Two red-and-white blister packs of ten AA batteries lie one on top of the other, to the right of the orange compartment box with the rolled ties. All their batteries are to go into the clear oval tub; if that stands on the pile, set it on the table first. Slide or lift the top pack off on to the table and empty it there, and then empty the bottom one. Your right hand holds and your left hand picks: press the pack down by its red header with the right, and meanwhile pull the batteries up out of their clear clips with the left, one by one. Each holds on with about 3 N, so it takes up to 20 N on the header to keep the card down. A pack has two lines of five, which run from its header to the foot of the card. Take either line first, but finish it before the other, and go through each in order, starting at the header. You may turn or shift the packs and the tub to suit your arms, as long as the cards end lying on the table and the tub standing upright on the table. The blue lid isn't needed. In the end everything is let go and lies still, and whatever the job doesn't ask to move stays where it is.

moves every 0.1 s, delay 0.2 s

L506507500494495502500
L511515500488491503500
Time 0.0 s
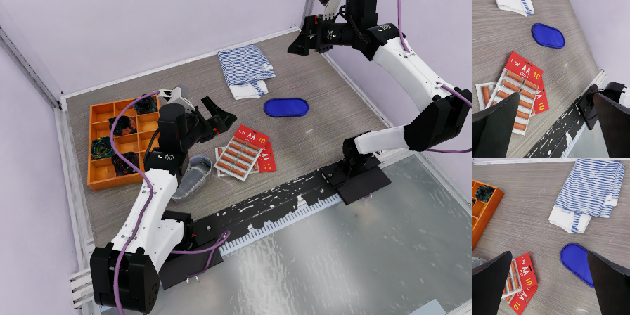C559 R547642438430538560571531563090 L489661380543528586571431486091

L516520500482487505500
L513520503480482506500
L507517507480478506495
L505518506481476507495
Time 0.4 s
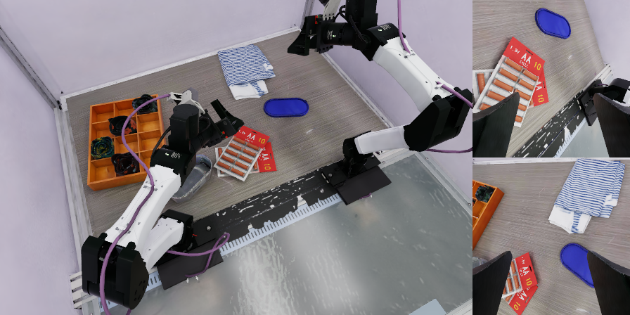C559 R547642438430538560571531563090 L496667378539542582574433499091

L503519505480476507494
L503519504481476507500
L503518504481476506500
L503520503481476507500
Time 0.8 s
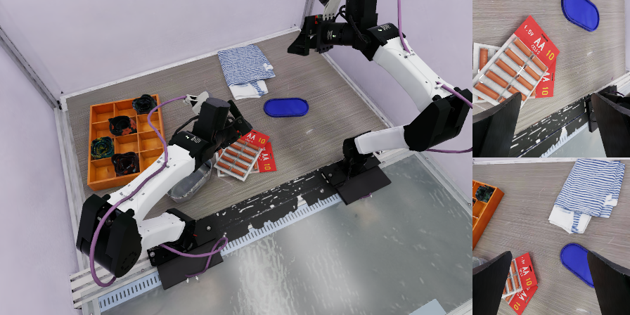C559 R547642438430538560571531563090 L502675378522563575578442525084

L503521501480477507500
L502522500480478507500
L500523498480478508500
L499524496480479508500
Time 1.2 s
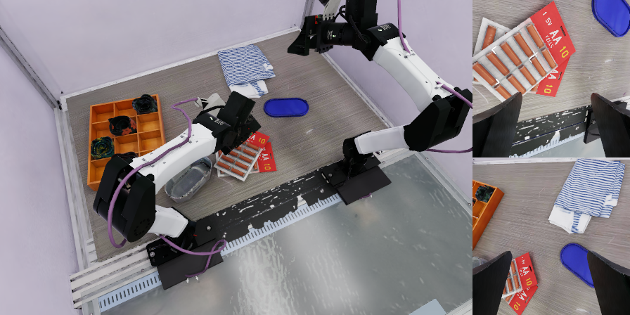C559 R547642438430538560571531563090 L506683379505578562574455550084

L497526495479479509500
L495526494479480509500
L493517494485485507500
L492515493486486507500
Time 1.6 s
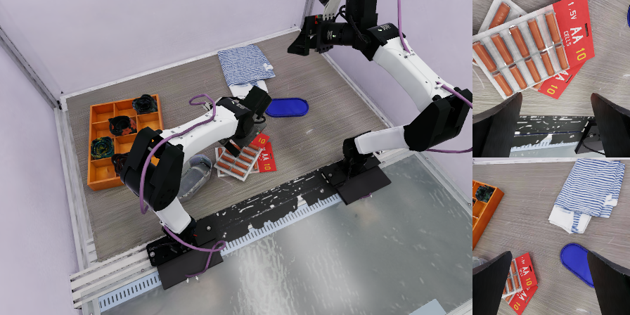C559 R547642438430538560571531563090 L508691380490589544566472570084

L493512492487488505500
L496512494487488505500
L496511494489491504500
L494509493489492504500
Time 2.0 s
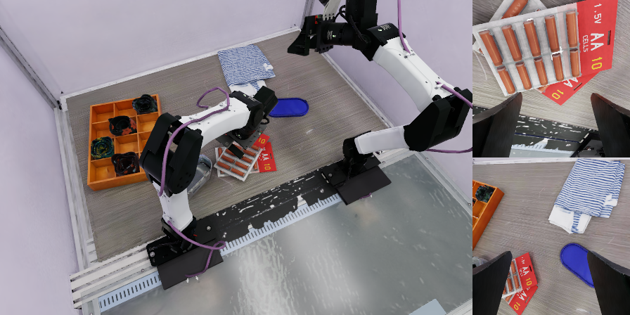C559 R547642438430538560571531563090 L509696379482593533559483579084

L494505494490493504500
L494505496491493503500
L494507495490493504500
L493508494490493504500
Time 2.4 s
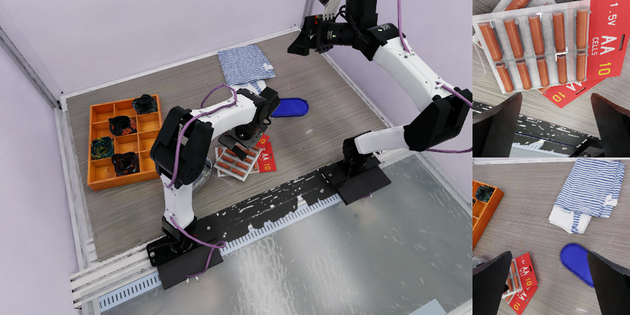C559 R547642438430538560571531563090 L510700379479595525554490584084

L494507495490493504500
L494504495492494504500
L493500494494496503500
L492498494495497503500
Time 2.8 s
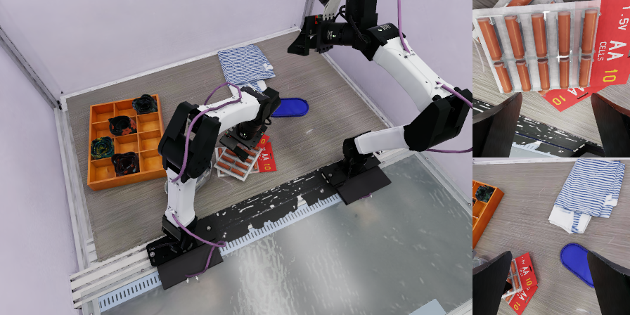C559 R547642438430538560571531563090 L510703379476596517550497587084

L492496495496498503500
L493496496497498503500
L493496496497498502500
L494498496497498502500
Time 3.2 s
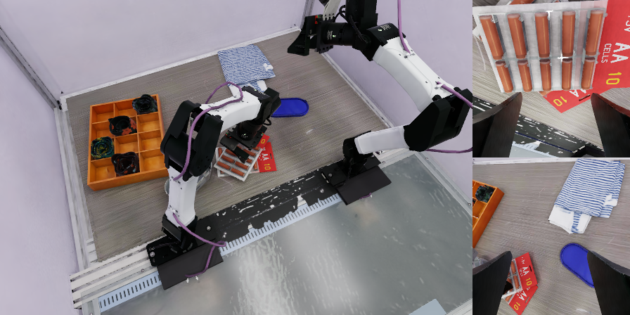C559 R547642438430538560571531563090 L509703378476596515549499587084

L494499496498499502500
L497500498
hold
hold
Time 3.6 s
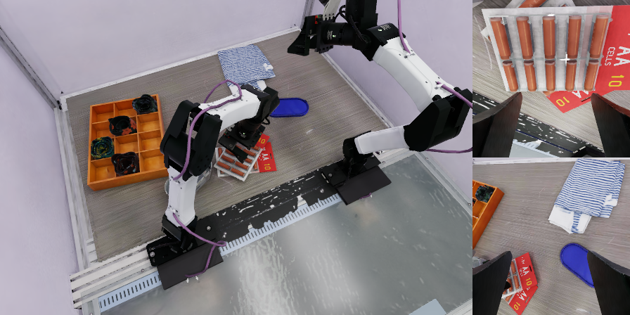C559 R547642438430538560571531563090 L508702378474596513548501588084

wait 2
L500503499
L500506498
L500508497500499500500
L499511496
L499513494
L499513494
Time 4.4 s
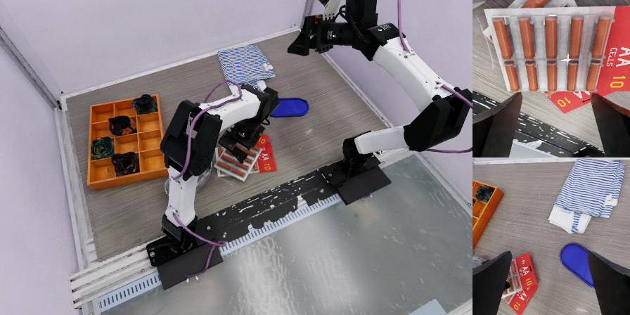C559 R547642438430538560571531563090 L508702377474596512547501588084

L500510496
L500507498
L500506498
L500506497
